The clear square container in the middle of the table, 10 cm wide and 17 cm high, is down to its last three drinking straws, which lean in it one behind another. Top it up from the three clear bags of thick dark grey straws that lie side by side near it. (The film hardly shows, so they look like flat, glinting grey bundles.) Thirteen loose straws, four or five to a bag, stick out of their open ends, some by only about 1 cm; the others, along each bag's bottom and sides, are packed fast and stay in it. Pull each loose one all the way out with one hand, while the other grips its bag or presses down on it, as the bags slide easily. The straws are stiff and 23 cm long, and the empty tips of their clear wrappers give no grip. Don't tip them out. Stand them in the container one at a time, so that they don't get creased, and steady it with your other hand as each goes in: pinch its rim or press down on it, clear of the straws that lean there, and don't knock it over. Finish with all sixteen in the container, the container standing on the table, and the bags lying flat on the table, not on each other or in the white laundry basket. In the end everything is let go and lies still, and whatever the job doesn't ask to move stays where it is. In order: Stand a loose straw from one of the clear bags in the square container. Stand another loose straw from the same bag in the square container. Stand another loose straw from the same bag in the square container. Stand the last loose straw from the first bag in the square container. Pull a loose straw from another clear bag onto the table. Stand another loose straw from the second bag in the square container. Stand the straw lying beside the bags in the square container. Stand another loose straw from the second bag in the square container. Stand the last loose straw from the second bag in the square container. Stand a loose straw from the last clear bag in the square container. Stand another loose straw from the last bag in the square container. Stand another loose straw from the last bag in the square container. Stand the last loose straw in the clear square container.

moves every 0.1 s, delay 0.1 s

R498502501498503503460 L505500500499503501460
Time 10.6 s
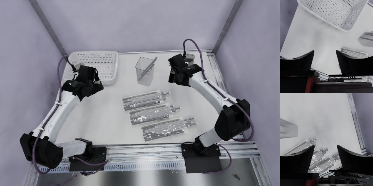C558 R548689384527573562594494467084 L421683372472573563588492548084

R496504502496506506460 L510500501498507501460
R491509506490515513460 L523500502494517504467
R486510510487523521481 L536499504492526505494
R484511513483531527486 L549496506490535507500
R483515509480536530495 L554492508490539507500
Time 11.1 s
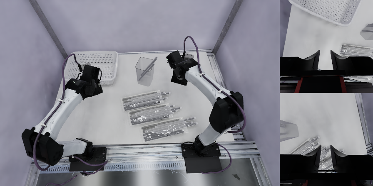C558 R544694388524586545586502450028 L431685373483578560597501526040

R480516505478538532500 L557490508489542507500
R478516503477539533500 L557492506488543507500
R476519501476539534500 L555494504488544507500
R475521502475539534500 L554497502487544508500
R474533503476538533500 L549503500487545508500
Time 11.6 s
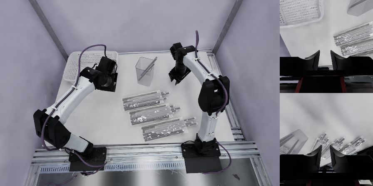C558 R538703392505599515557509418028 L450685377502586550597509480040

R474542505477536532500 L545509500487545508500
R477539504483529526500 L538520497487545507500
R482534504488522520500 L533526497487546507500
R487518505494514513500 L528534497487546506500
R491504507498509508500 L526539498487547506500
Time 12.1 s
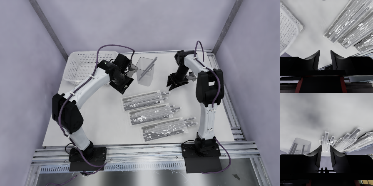C558 R532718392481598494527500404028 L464696377513595528573510432040

R495498506500505505500 L523540499488545505500
R498498504499504504500 L522538499489543504500
R499499502499503503500 L519526500492535501500
R500499502499503502500 L516516500494527500500
R501500502499503502500 L513503500497517498500
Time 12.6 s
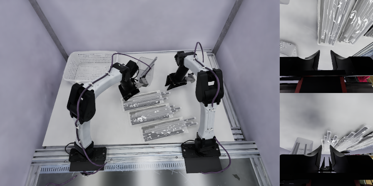C558 R531718393477597496524501403028 L469714376512599506536501407040

R501500501 L511495500499511497500
L509493499499507497500
L508493498499504497500
L508493498499503497500
L508494498500502497500
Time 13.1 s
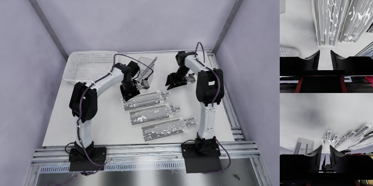C558 R531717394476597496522501402028 L470714376514599504529500404040

L507495498500502498500
L505496498
L503497499
L501498500
hold
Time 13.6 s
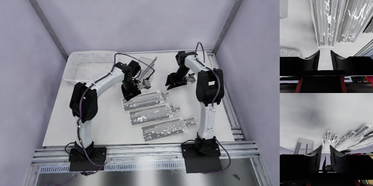C558 R531717394476597496522501402028 L472713376516599504527499404040

hold
R500508496 L499506498
R500515492 L499512495
R500522488 L499521491
R499521488 L499529488
R498510496 L500526491
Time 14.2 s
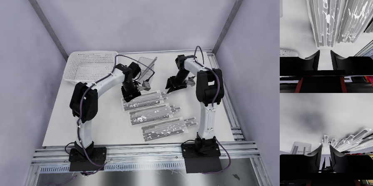C558 R532725389476597492522497402028 L471718373514599501526497404040

R498500502504500500500 L502520497503499498500
R497493506505500500500 L504515503504498497500
R497492504504500500500 L503514504504498497500
R498491502503500500500 L502515503503498498500
R498491501 L501517502502498498500
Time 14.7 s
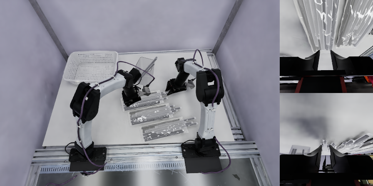C558 R531727390476597493521498402028 L471724372514599501525498403040

R499492501 L501516502502498498500
R499492501 L501515501502498499500
R500493501 L501515501
R500495500 L501515502
L501515501
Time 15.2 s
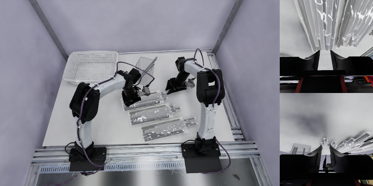C558 R531725390476597496521501402028 L471724372515599502526498403040

L501515501
R500502499 L501515501
R500502499 L501515501
R501502499 L501515501
R501502499 L501515501
R500502499 L501515501
R500502499 L501515501
R500502499 L501515501
R500502499 L501515501
R504505501500499500500 L500509501
R508507504501499500500 L500504500
R508513504 L500504500
R505519503 L500504500
R505523501 L500504500
R505526499499499500500 L500505500
R505521499 L500505500
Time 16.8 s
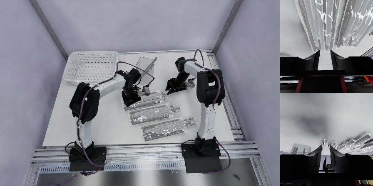C558 R532728390476597496521501402028 L471724372515599502526498403040

R505516501 L500504500
R505511503 L500505500
R505510503 L500504500
R505509502 L500504500
R505510501 L499504500
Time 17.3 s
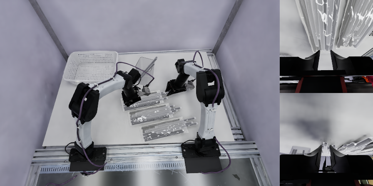C558 R532730390476597496521501402028 L471724372516599504527499404040

R504508501 L499504500
R503506500 L499504500
R501502500 L499504500
L499504500
L499504500
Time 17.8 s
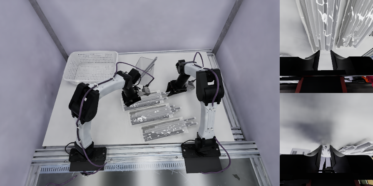C558 R533732390476597496522501402028 L471724372516599504527499404040

L499504500
L499504500
R500500500500500500472 L499504500
R500500500500500500472 L499504500
R500500500500500500484 L499504500
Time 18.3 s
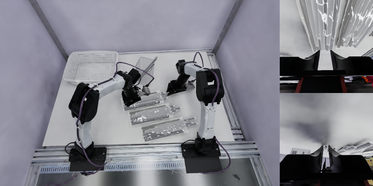C558 R533732390476597496522501402008 L471724372516599504527499404040

R500500499500500500493 L499504500
R500500499500500500493 L499504500
R500500500500500500493 L499504500
L499504500
L499504500
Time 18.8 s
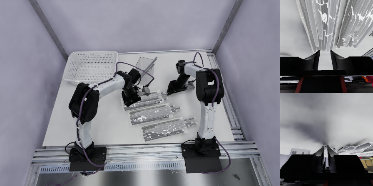C558 R533732390476597495522501403008 L471724372516599504527499404040

R506493502 L499504500
R512488504 L499504500
R535484509501500497493 L499504500
R555480515502500495492 L499504500
R571470520509499491493 L499504500
R577465519515497487492 L499504500
R567450513523493482493 L499504500
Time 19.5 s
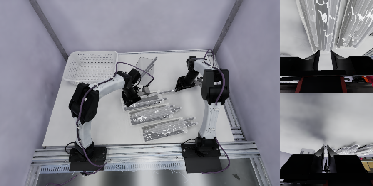C558 R556727396482598502519505402008 L471724372516599504527499404040

R557430515532490478493 L499504500
R542412514538487477492 L499504500
R532406513539486478492 L499504500
R520407507535485482492 L499502500
R510410502530484486493 L499500500
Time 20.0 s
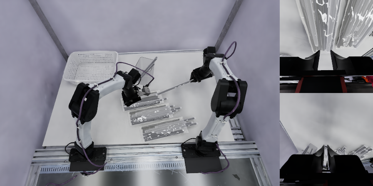C558 R569699398500593538535536413008 L471724372516599504527499404040

R503411498526483488492 L499492500501498499500
R499407497525483490492 L499484501502495497500
R496400496526482491493 L500461501505488493500
R494396493527482492493 L500438501509482489500
R489397490529479491493 L500411502513475485500
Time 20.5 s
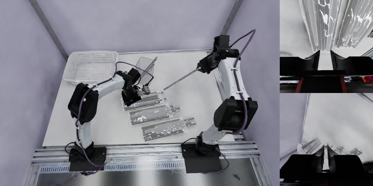C558 R569665396500576565556554437008 L472716372521597511536502407040

R485398490531477491493 L498394502515471483500
R479406492534474490493 L498390509515466482500
R474410496537472489492 L497392516515463482500
R469420501540470489492 L498411536513461483500
R466422507544469488493 L498427553511459484500
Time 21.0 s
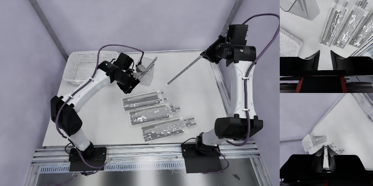C558 R564642393486555583573562471008 L476680378535586538565507425040

R462426510547469488493 L501452574509461486500
R459432510548468488493 L501476591506462488500
R458433510549468488492 L504502596504467490500
R456430509550467487493 L507513596506472491500
R456428506550468487492 L509520584509480492500
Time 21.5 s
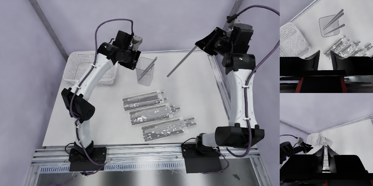C558 R554628398461520590580556522008 L480672409529576558590499456040

R457428502550468487492 L512520576513486493500
R464440500543474489492 L508511558513491494500
R471454499534479491492 L505500548513494495500
R479469497523486494492 L499487535512495495500
R485476495517490496492 L495479527511495496500
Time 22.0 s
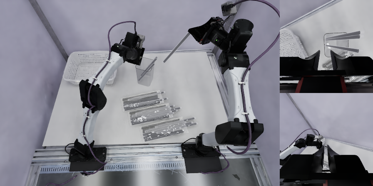C558 R545613401439491579573532560008 L486685426527572564593497463040

R489480494512494498493 L493478520509495497500
R491483494510495498492 L492481517508496498500
R492487495508496499492 L492483515507496499500
R492488496507497499493 L491484514506496499500
R494490496506498499492 L491486512505496499500
